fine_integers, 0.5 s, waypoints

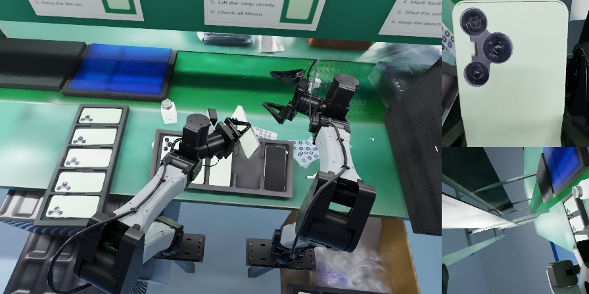R 385 -98 301, 47 88 -7, -25 6 -97, 98. L 297 -25 203, 60 -74 -31, 12 -30 95, 70. Camera -126 16 832, 51 2 -86, 7 -100 1
38455,-9805,30103,-15282,5988,-1839,9786,29734,-2480,20263,18416,5534,5261,7026

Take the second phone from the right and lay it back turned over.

37494,-6472,23036,-15508,5461,-1035,9820,30748,-1464,22031,16758,4562,2447,5974
